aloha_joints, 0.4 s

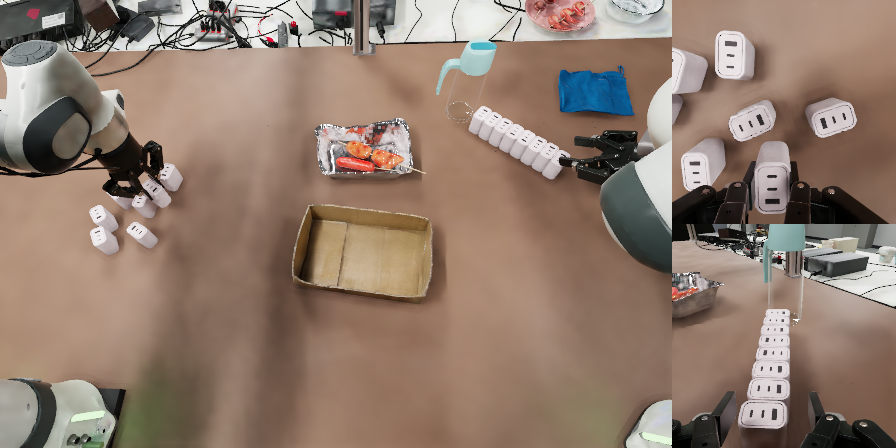R joints 61 57 -67 -142 133 87 -141, 556 -448 73, 56 68 -47, 77 -63 2, 64. L joints -9 5 -1 -147 1 153 -69, 448 448 90, 1 -1 -100, 85 -52 2, 29. Camera 7 0 782, 46 7 -89, 4 -100 -5
[-0.164, 0.092, -0.020, -2.560, 0.011, 2.665, -1.208, 0.33, 1.071, 0.992, -1.162, -2.472, 2.325, 1.516, -2.469, 0.72]

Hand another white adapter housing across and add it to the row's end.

[-0.257, -0.047, -0.132, -2.513, -0.003, 2.460, -1.152, 0.00, 1.235, 0.926, -1.246, -2.389, 2.237, 1.562, -2.360, 0.73]
